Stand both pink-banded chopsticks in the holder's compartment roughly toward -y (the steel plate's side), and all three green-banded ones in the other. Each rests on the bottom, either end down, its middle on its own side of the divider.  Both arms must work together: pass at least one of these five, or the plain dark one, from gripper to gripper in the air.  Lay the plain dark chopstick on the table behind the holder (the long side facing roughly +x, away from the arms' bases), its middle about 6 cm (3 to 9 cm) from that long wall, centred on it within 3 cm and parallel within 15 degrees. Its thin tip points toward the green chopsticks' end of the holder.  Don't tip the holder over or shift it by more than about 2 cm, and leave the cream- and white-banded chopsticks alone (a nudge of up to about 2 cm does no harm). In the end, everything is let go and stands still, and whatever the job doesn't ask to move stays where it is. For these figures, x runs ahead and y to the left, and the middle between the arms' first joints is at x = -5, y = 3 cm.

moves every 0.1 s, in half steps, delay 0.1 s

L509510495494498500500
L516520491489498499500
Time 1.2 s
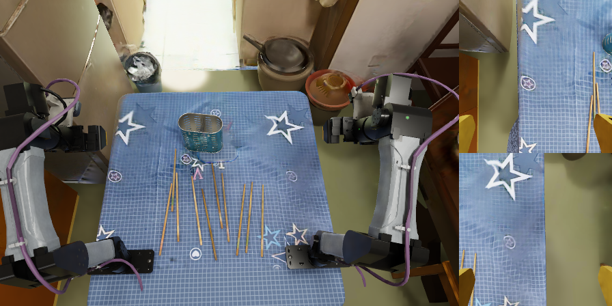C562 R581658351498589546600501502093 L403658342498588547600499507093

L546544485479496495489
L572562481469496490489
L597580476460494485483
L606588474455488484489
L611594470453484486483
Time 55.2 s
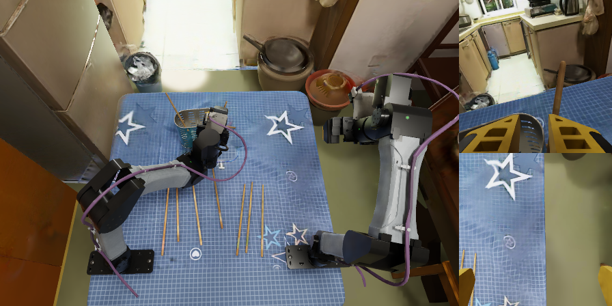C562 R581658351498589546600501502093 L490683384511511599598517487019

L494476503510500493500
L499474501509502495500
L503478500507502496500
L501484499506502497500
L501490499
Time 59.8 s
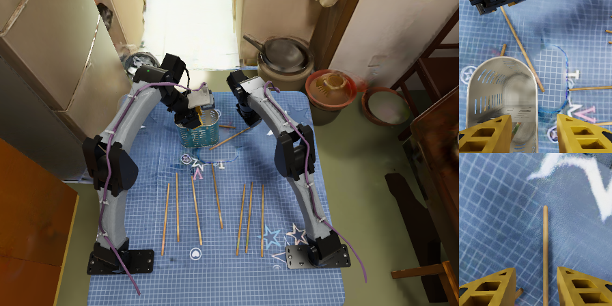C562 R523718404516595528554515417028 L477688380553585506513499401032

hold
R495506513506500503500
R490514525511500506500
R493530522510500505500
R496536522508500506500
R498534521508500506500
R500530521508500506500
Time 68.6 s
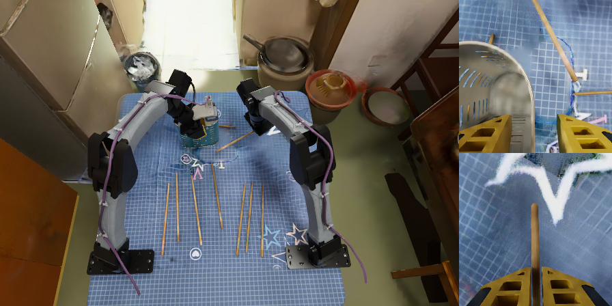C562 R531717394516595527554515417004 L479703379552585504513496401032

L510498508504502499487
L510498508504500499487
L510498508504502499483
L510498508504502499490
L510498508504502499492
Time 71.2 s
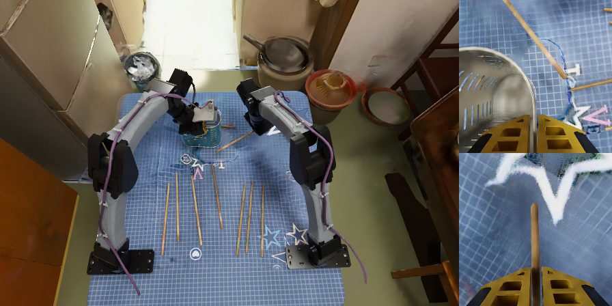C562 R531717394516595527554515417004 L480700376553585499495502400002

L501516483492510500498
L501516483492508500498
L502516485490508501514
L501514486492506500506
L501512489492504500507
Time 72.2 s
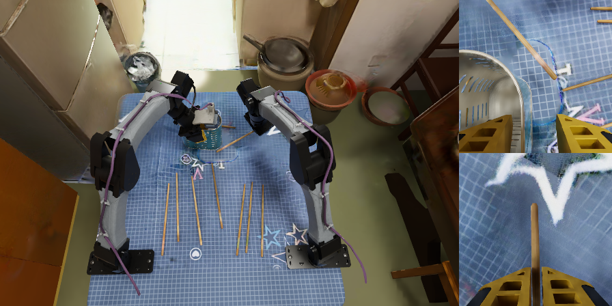C562 R531717394516595527554515417004 L480703374553584493490498401031

L498498504
L498498504
L498498504
L498498504
L500498503
L499498501
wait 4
L499496501
L500494503
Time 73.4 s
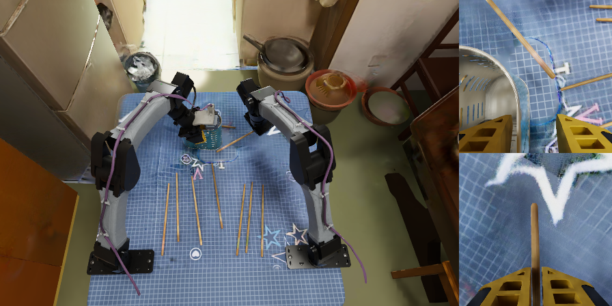C562 R531717394516595527554515417004 L480703373553585492490497400031

L500494503
L500494503
L499494501
L499494501
L499494501
L499494501
L499494501
L499494501
L499494501
L500494500
L500496500
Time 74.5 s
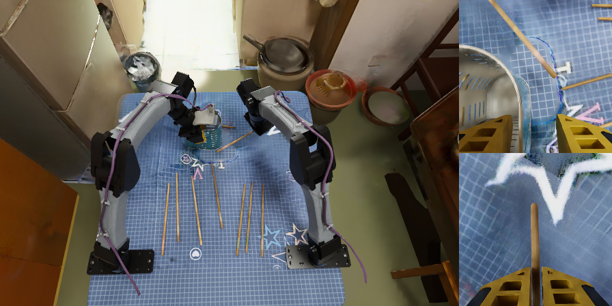C562 R531717394516595527554515417004 L480703374552585493491498400031

hold
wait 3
L504492502
L508486503
L508486509499500499491
L508488515499500499490
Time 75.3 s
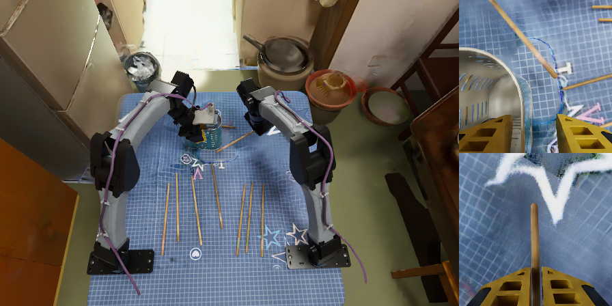C562 R531718394516595527554515417004 L481699376554584497491502400025

L505502506496502501484
L502520496490502504489
L500530492486502505490
L500532492487502504495
L500532494487502504491
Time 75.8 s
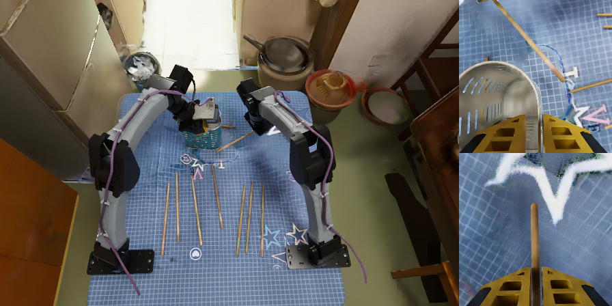C562 R531718394516595527554515417004 L481697376554584498491504400005

L502532496489502502495
L501530499490500504500
L502530496491500502500
L500530494491500502500
L500530492491502502498
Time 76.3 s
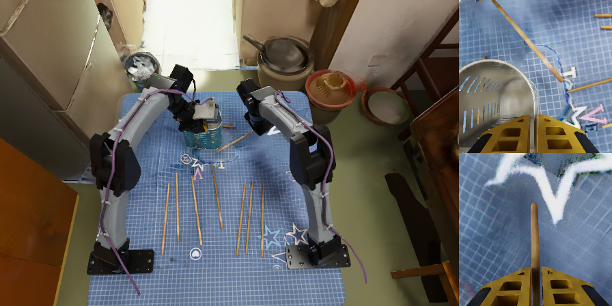C562 R531718394516595527554515417004 L481697376554584497491502400002

L501530489491502502498
L499528484491500502498
L499528482491500502498
L498530477491500502498
L498528477493500504498
L498528480493500504498
L497530481491500505498
L498530483491500505498
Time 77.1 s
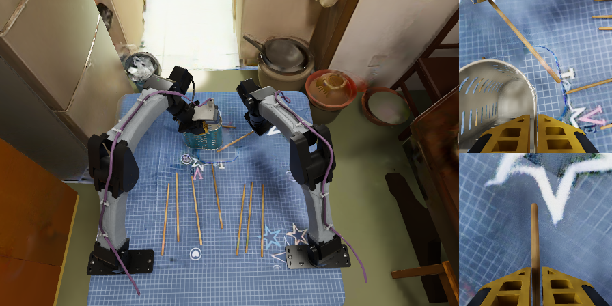C562 R531718394516595527554515417004 L481697375555583497491503400002

L498530483491500505514
L498528483491500505505
L498526483493500507505
L500508492
L502494496501500501512
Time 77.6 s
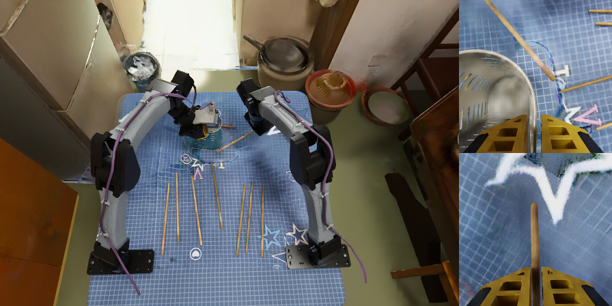C562 R531718394516595527554515417004 L481702373553585493490498401008

L499490499503500500509
L500490500503498500517
L500490500501498499512
L499488501504500499507
L500486503
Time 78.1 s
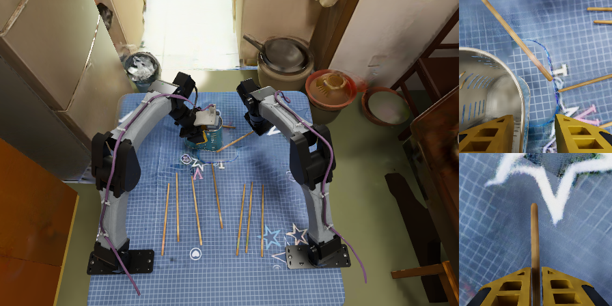C562 R531718394516595527554515417004 L481702372552585492490497401029

L500486503
L500486503
L500486503
L500486503
L500486503
L499488501
L499492501
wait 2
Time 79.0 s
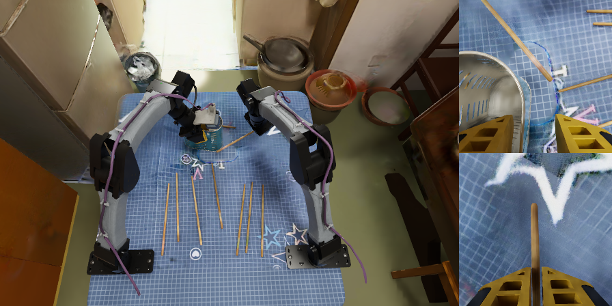C562 R531718394516595527554515417004 L481700372553585494490498400029

L499504501
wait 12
R499484520511496498498 L493494490493500501500
R498468540526492496498 L488484481487500504500
R495432554539480489498 L485470484490500504500
R493396561553468484498 L485458489491500502500
R488352565563458478498 L483462494491498502500
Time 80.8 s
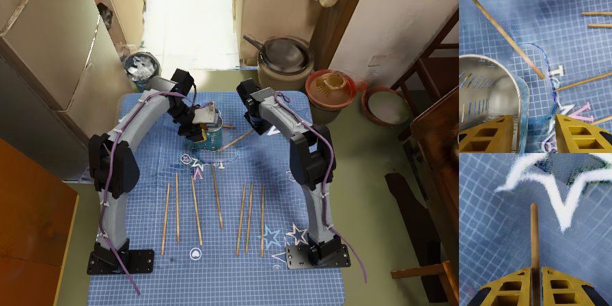C562 R531716398517591536560520422004 L481696372552585493489499401029

R481324563571452474498 L480468496491498502500
R474310561575454470498 L481480517498498504500
R475312555577456466498 L484488539507496505500
R473308551578464461498 L480492529507480510500
R474300548580470460498 L476494509503464516500
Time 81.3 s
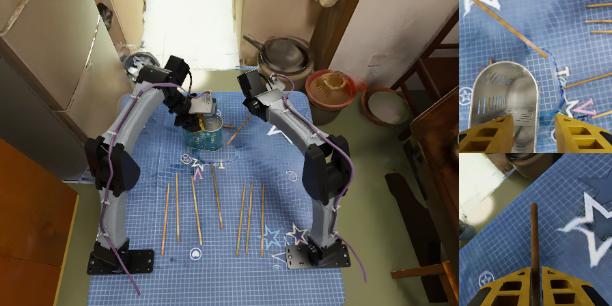C562 R528688405515568572582532453004 L479687376553585500490506401029

R470282538587480462498 L469494474498444518500
R468270527590486465498 L467472454501430516500
R460268504591494469498 L470462440505420512500
R454268488592498473498 L475468439508416509500
R444298465583500479498 L469498436505412509500
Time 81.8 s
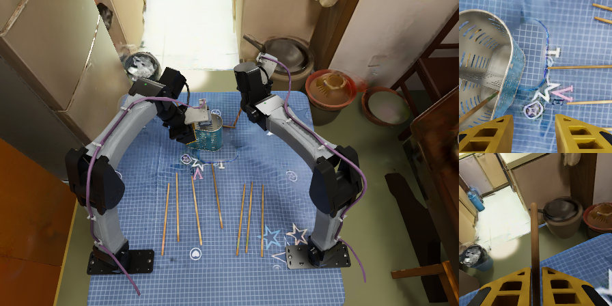C562 R520656409514526596594526479004 L471688362538592510525500403029

R439324450573502482498 L461520436504408510500
R438364440560502489498 L457536431502404509500
R437390436551502494498 L454536428507404507500
R441426438540500496498 L453540424511402503500
R443452443533498497498 L449542422513402502500
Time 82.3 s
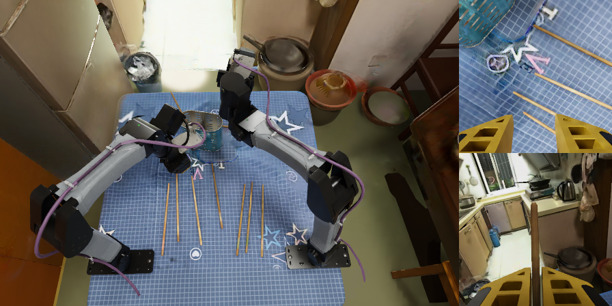C562 R504638399511494599598519490004 L462697340520596520567501426029

R448478455523498498498 L446548419514402501500
R452496465516496497498 L445552418516402499500
R460506477510496496498 L448558415514404495500
R465516486506496495498 L449560414515406492500
R475516496504498496498 L461552430515414487500
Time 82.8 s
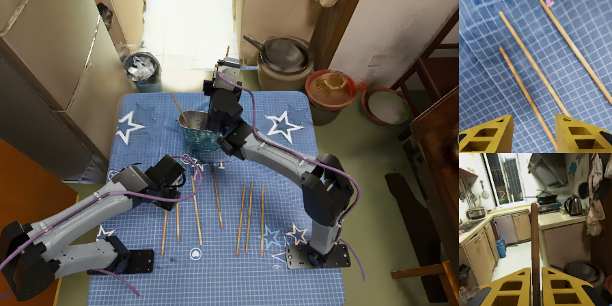C562 R497637392509486599598516494004 L452711316503596526593506465029

R480510499 L467544443513422485500
R484506501 L480526469512438486500
R483506499 L488516484511450488500
R483506499 L493506501510466493500
R484506501 L494502505510476496500
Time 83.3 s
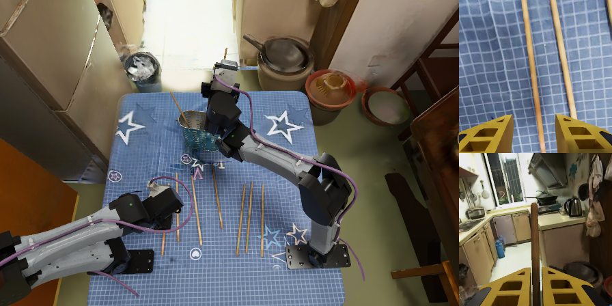C562 R495638392508485598599515494004 L448717306500596528600501496029

R489502499 L495498510510484499500
R497498500 L495498510510488499500
R500494500 L495498510508492500500
R500496500 L495498510508492500500
L498498510508494500500
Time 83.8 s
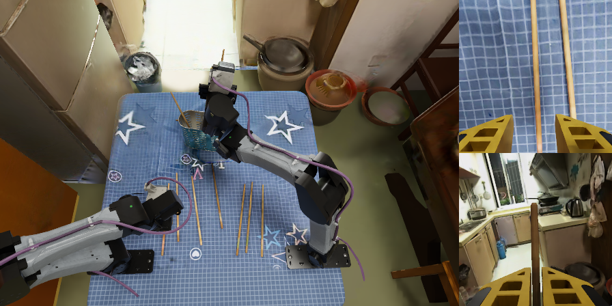C562 R495638392508484598599515494004 L447717306499595531600501501029

L500498508506496500500
L500498506
hold
hold
hold
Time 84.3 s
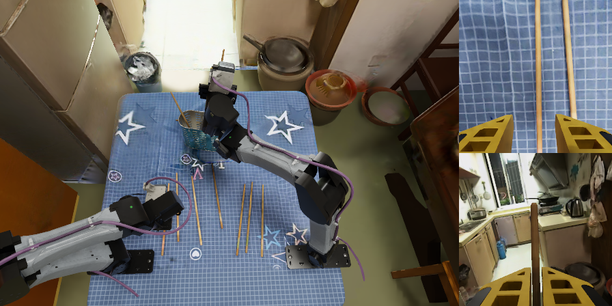C562 R495638392508484598599515494004 L447717307498595533600501502029

hold
R501496499503500503498
R503496497505500506498
R503506494505500509498
R502518493505500509498
R498540491504502507498
R493554490504502507498
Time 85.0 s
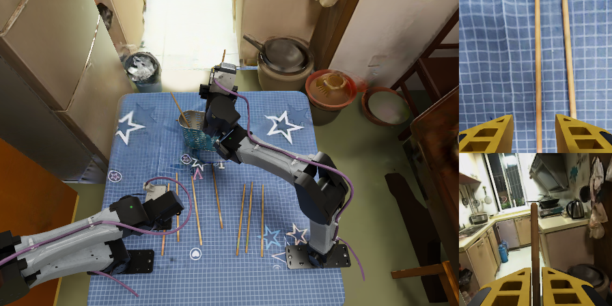C562 R495639391509481598598519495004 L447717307498594533600501502029

R491572490503502506498
R491584490
R493586490
R493582490
R493580490503502503498
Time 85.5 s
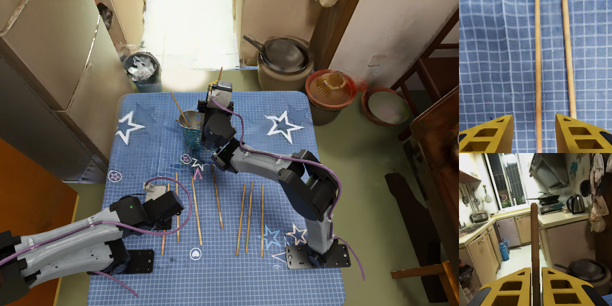C562 R492655389509482598598520495004 L447717307498594533600501502029

R493580490501502501498
R493580490
R493580490499502499498
R493572490
R496566490497500497498
